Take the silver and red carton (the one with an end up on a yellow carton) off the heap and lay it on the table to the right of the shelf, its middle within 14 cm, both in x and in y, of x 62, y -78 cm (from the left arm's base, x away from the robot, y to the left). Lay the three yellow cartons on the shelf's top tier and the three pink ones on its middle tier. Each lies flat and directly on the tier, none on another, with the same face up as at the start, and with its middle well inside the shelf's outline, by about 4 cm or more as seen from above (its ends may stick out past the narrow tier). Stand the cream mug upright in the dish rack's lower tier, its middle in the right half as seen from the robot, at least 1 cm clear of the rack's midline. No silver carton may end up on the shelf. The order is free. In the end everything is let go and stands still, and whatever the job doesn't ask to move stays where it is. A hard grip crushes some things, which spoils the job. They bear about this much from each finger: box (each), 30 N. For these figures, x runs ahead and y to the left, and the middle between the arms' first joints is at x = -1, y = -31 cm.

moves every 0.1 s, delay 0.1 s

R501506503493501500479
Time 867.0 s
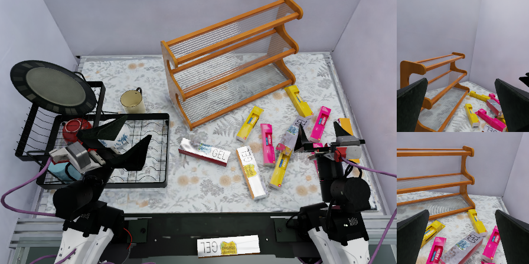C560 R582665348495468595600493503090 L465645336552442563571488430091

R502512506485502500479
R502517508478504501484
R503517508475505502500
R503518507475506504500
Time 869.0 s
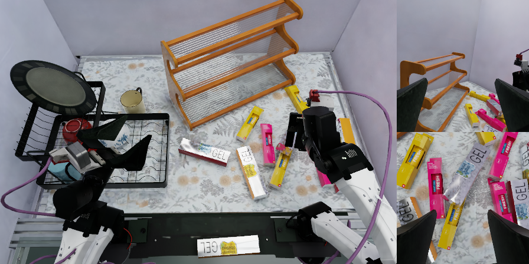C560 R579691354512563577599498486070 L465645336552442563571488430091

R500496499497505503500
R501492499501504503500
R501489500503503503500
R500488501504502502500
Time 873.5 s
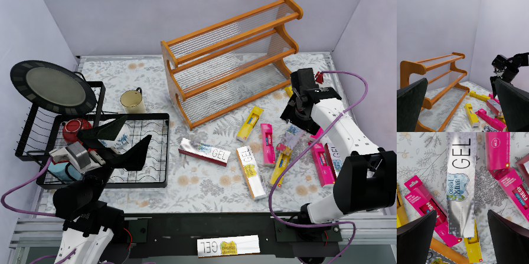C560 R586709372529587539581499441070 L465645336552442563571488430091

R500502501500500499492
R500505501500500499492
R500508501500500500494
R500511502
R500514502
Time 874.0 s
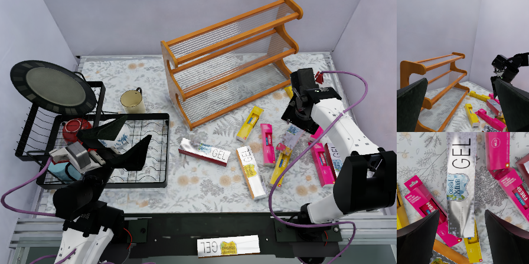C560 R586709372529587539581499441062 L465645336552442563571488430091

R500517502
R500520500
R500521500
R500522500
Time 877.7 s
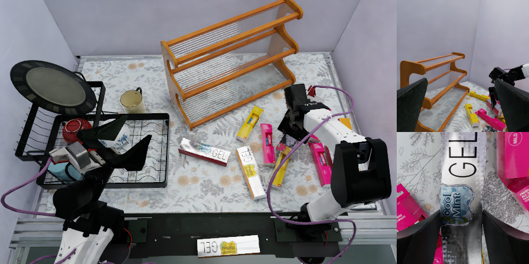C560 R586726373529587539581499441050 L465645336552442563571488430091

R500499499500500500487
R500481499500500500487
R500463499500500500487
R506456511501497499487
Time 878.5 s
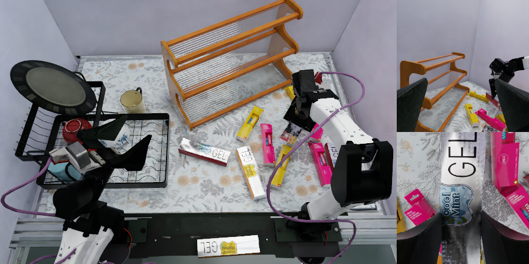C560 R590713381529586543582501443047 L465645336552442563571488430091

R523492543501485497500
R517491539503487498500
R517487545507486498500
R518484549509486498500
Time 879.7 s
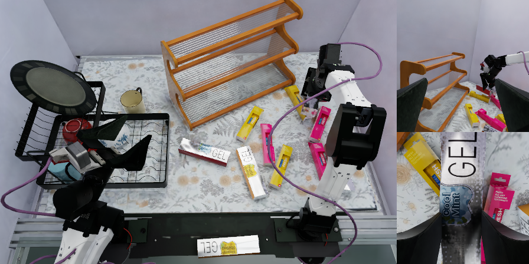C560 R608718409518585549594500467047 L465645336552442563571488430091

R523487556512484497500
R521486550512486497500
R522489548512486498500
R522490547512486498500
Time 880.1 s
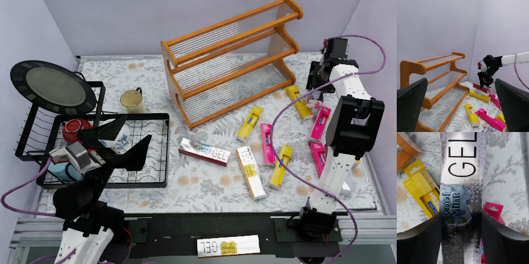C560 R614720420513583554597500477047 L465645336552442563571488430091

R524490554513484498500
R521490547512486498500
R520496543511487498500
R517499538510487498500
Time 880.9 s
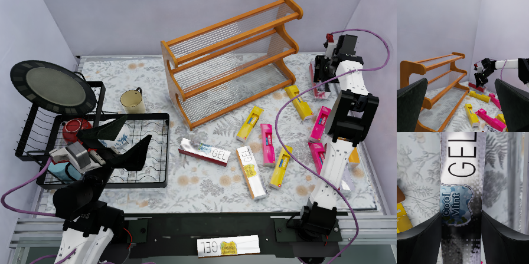C560 R625730438502579561600502494047 L465645336552442563571488430091

R504495516508494498500
R503497515508495498500
R503500514507496499500
R502502513507496499500
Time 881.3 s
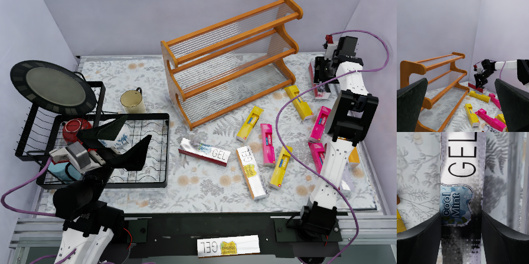C560 R625730439502578562600501496048 L465645336552442563571488430091

R502503512506496499500
R503506511506496499500
R502505510505497499500
R502503509505497499500
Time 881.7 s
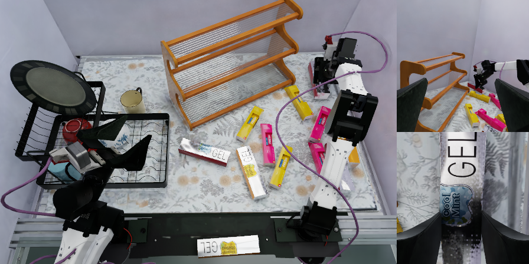C560 R625732440502577564600501496047 L465645336552442563571488430091

R502502508504497499500
R502501507504497499500
R502500507503497500500
R502500507503497500500
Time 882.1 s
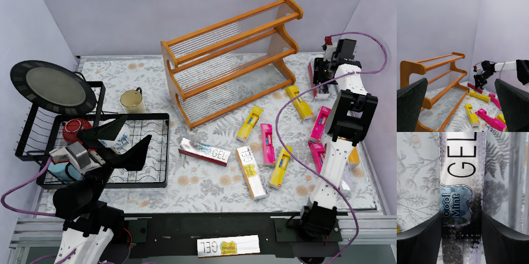C560 R625732441502577564600501496047 L465645336552442563571488430091

R502499506503497500500
R502499506503497499500
R502499505503498499500
R502499505
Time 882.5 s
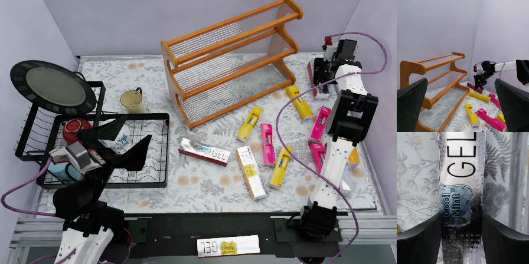C560 R625732441500576566600501499048 L465645336552442563571488430091

R502499503
R502499502
hold
hold
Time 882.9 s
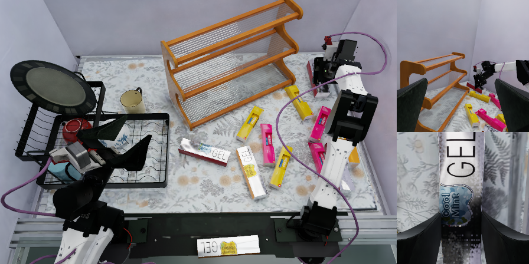C560 R626732442500574567600501500048 L465645336552442563571488430091

hold
hold
hold
R500499499499501500514
R500500498499501500511
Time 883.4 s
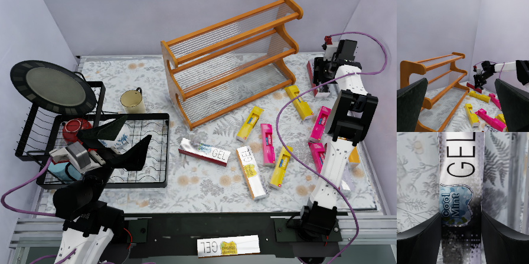C560 R626732443500574567600501500048 L465645336552442563571488430091

R500499498499501500509
R500500497
R500483490
R499466484
R489455468
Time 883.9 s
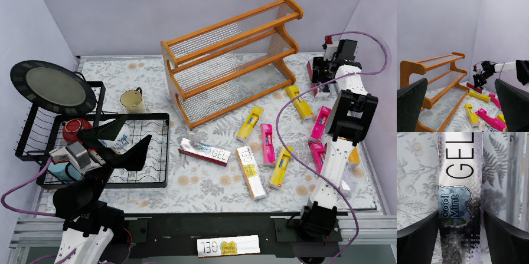C560 R626732442500574567600501499059 L465645336552442563571488430091

R478442455501501500500
R479444462
R474447471506501499500
R471462480508501499500
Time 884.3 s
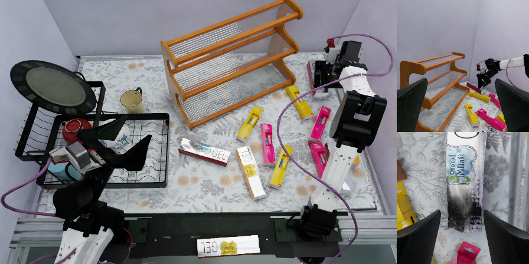C560 R623723431501576565600500498059 L465645336552442563571488430091

R461484470504502501500
R465490475
R467482479505502501500
R470474481508503500500
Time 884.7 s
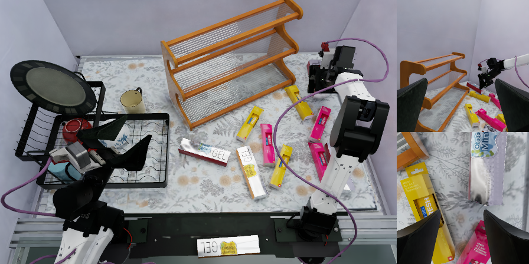C560 R613722421500576565600501499059 L465645336552442563571488430091

R465476474508503500500
R471476479507503500500
R469477481508502500500
R469481479508503500500
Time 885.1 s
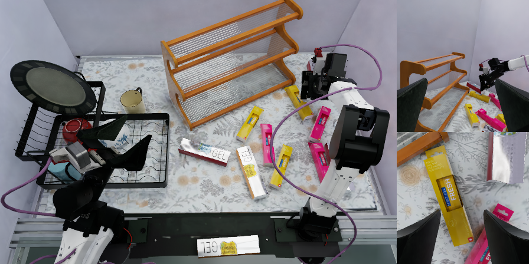C560 R604718414501573568600500498059 L465645336552442563571488430091

R466488470506504500500
R471487476506503501500
R471484479507503501500
R473485478508504501500
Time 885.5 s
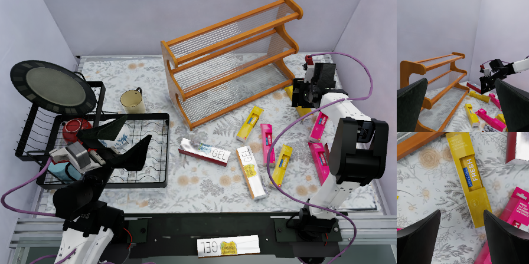C560 R596719405502572569600500498059 L465645336552442563571488430091

R470490470507504501500
R473490474506503501500
R473489476507503501500
R474491475507504501500
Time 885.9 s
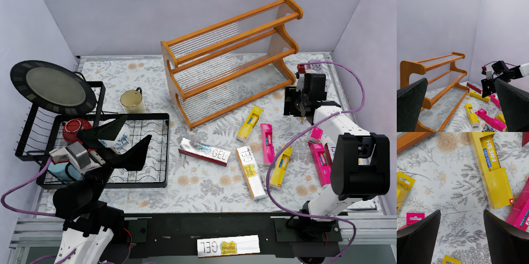C560 R587717397502569572600499498059 L465645336552442563571488430091

R471496468506504501500
R475495473505503501500
R477494475506504501500
R478496474506505501500
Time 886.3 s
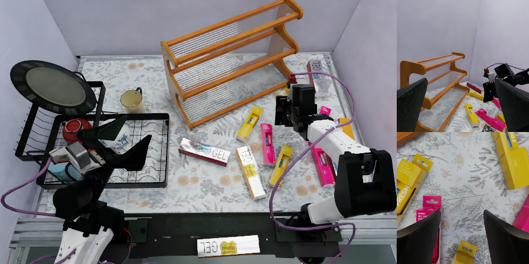C560 R578718388502567574600499498059 L465645336552442563571488430091

R476501468506505501500
R478500472505504501500
R483498477505504501500
R489498481505505501500
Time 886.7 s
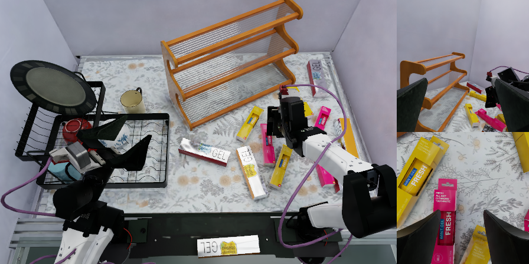C560 R570719379502564577600499499059 L465645336552442563571488430091

R490501481504505501500
R490501482503504501500
R492500486503504501500
R495499489503504501500
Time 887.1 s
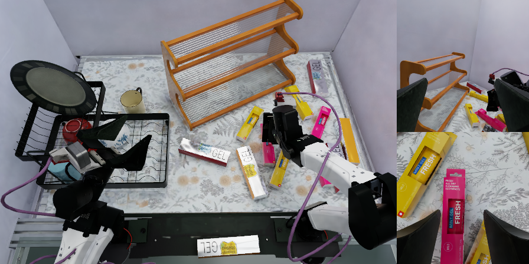C560 R567720374502562578600499498059 L465645336552442563571488430091

R497501489503504501500
R497500490503504501500
R496500490502504501500
R496499490502503501500
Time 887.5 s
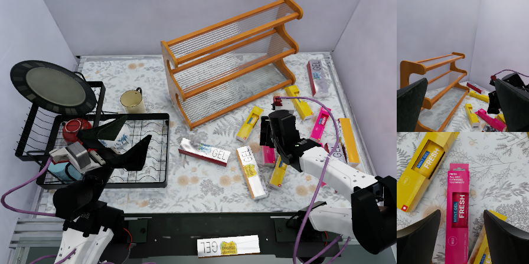C560 R565720371503562579600499497059 L465645336552442563571488430091

R497499492502503501500
R500500493501503500500
R502501494501503500500
R502501495
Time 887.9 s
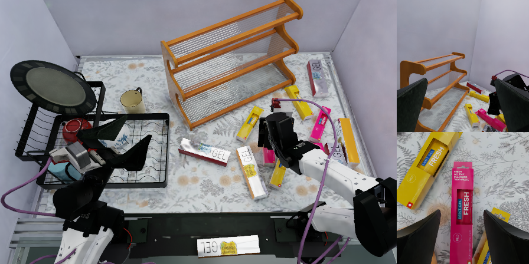C560 R564720371503560580600499497059 L465645336552442563571488430091

R502501495
R502500496
R501500497
R501500498
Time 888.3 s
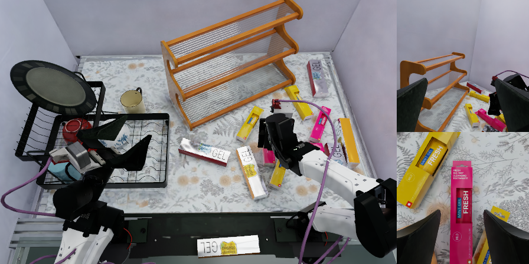C560 R564720370504560580600499496059 L465645336552442563571488430091

R501501498
R501501498
R501502498
hold
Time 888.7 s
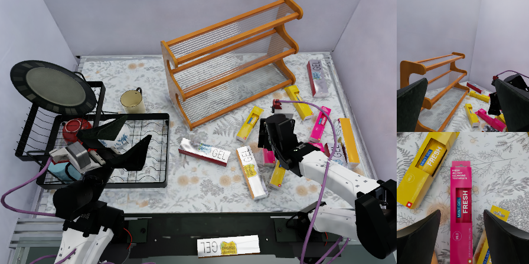C560 R564720370505559580600500494059 L465645336552442563571488430091

R500502499
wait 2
R500504499499500500494
R499506498499500500494
R498509497499499500490
R498510498500499500494
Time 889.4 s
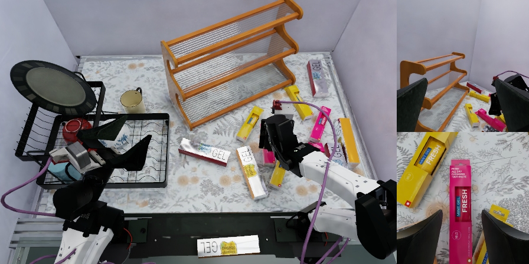C560 R565721369505560580600499494053 L465645336552442563571488430091

R498510500500499500495
R497508503
R496507504
R496507504
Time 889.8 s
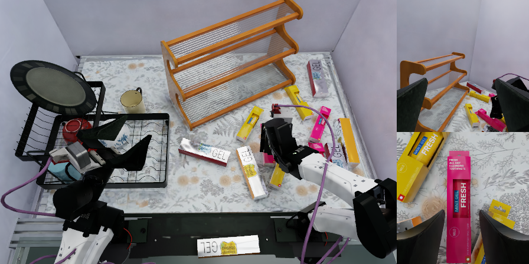C560 R565724367505562578600498495047 L465645336552442563571488430091

R496508504
R496506505503500501500
R497506506503500501500
R497506506503500502500
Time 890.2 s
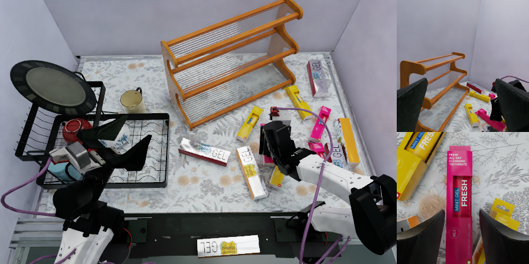C560 R565728367505562578600498496047 L465645336552442563571488430091

R497506506503501502500
R497507506503501502500
R498507506
R497505506
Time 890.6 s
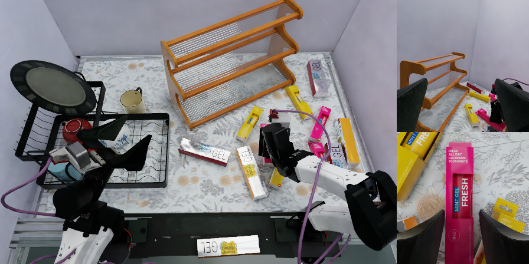C560 R565730367505562578600498495047 L465645336552442563571488430091

R497504506
R497504507503500501500
R497506506
R498507505
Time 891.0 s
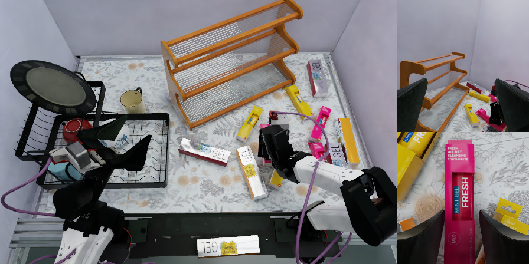C560 R564732367505561579600498495047 L465645336552442563571488430091

R498505505
R499504503
R500503502
R500503501
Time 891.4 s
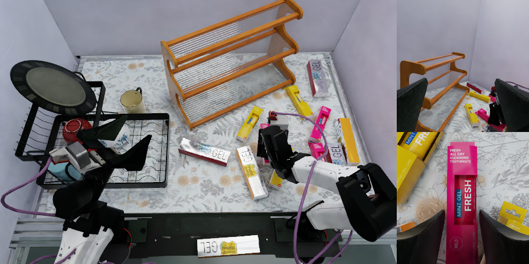C560 R564733368504560580600499495047 L465645336552442563571488430091

R500503501
R500503501
R501503501
R501502500
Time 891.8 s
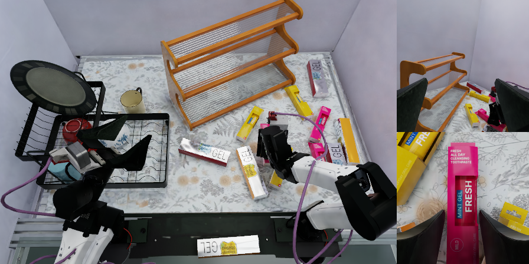C560 R564733368504560580600499495047 L465645336552442563571488430091

R501502499
R501502499
R501502499
R501502499
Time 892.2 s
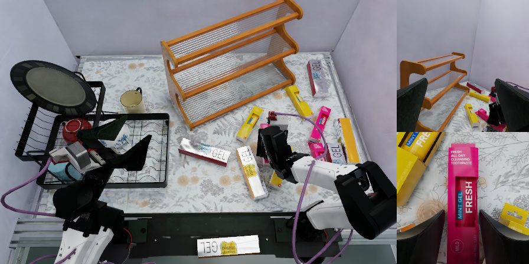C560 R563733369504559580600500495047 L465645336552442563571488430091

R501501499
R502501498
R501501499
R501501498
R501501498
R501501499
R501501499
R501501499
R501501498
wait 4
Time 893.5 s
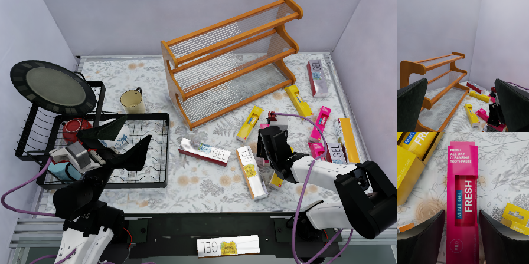C560 R564734368505560580600499495047 L465645336552442563571488430091

hold
R499498502
R499497502
R498497502
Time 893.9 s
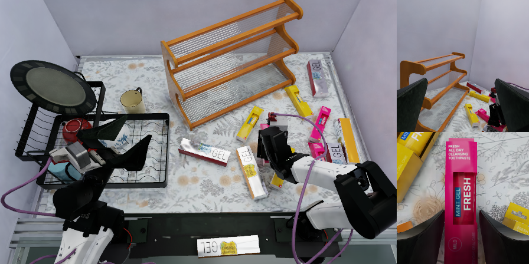C560 R564735368505561579600498495047 L465645336552442563571488430091

R498497502501500501494
R498497502501500501494
R499496503501500501487
R498496503502500501487
R498495503502500501487
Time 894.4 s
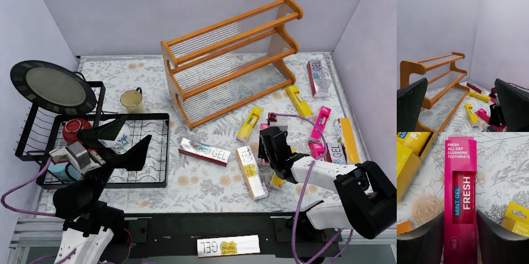C560 R564735367505561579600498495038 L465645336552442563571488430091

R497495503502500501487
R497481507504500502494
R495466510506500504494
R495449511506500503494
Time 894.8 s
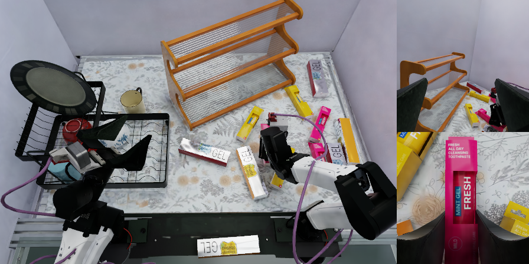C560 R565733367505561579600498495036 L465645336552442563571488430091

R493436512505500503504
R489430518505495502500
R488433520504490500500
R483444526504483498500
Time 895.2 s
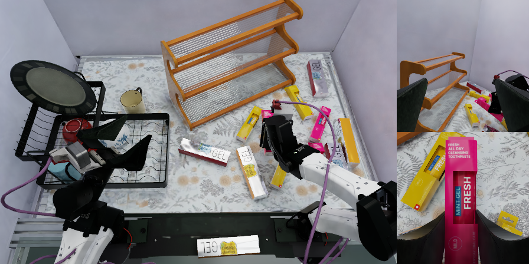C560 R562715371502555584600502496036 L465645336552442563571488430091

R478452532505478498500
R471457536507474499500
R466460540508471499500
R463459541509470501500
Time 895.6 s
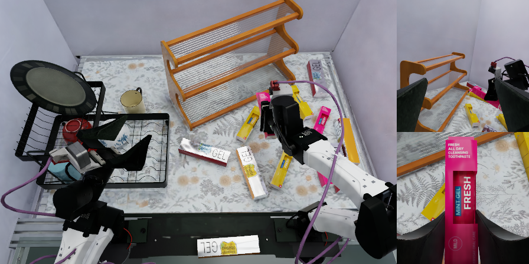C560 R557702381487552584599500515036 L465645336552442563571488430091

R461454543511469503500
R460444545511472504500
R460437545511475504500
R468448533509482504500
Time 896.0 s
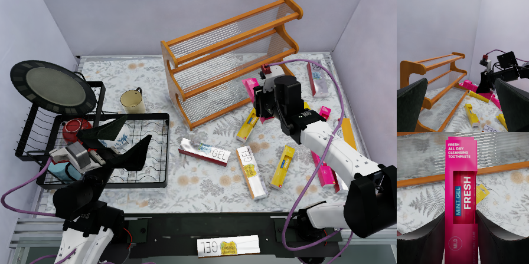C560 R549691393468548582593500536036 L465645336552442563571488430091

R478466518506488503500
R489487505502492502500
R494495502501495501500
R494493504502496501500
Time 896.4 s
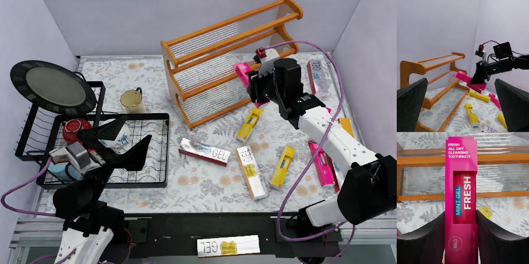C560 R545685396461545580590500543036 L465645336552442563571488430091

R495491506503496502500
R495490506503497502500
R496490506503498502500
R497490505503499501500
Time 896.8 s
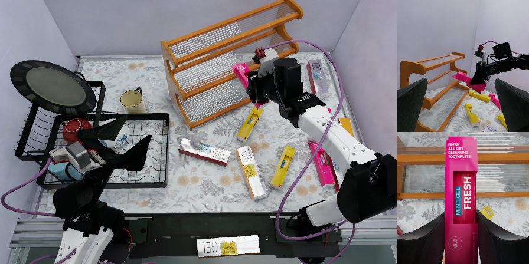C560 R544685397459545579589501546036 L465645336552442563571488430091

R498492503503499501500
R499495503
R499498502
R500499502
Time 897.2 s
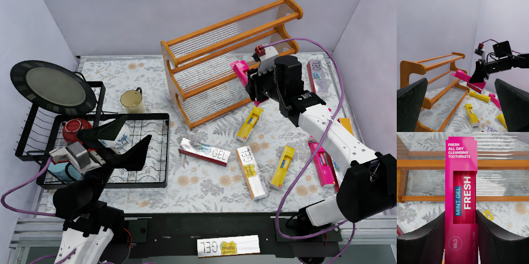C560 R544683397458543580588500547036 L465645336552442563571488430091

hold
hold
hold
hold
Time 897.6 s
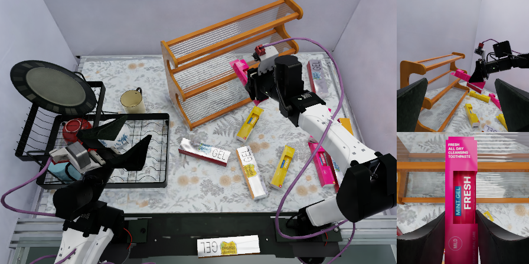C560 R543683398458542580588500547036 L465645336552442563571488430091

hold
R494505512499501499500
R487508525498501499500
R481511537497501499500
R484508529
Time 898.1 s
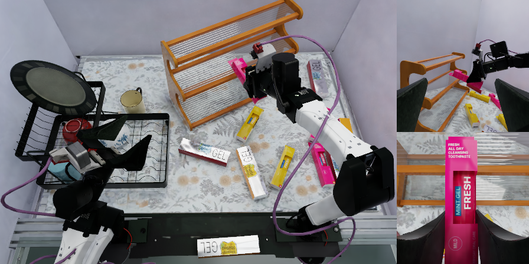C560 R541685404458545579588500547036 L465645336552442563571488430091

R482500527497501498500
R479492526496500497500
R475486533495500497500
R476498533497501498500
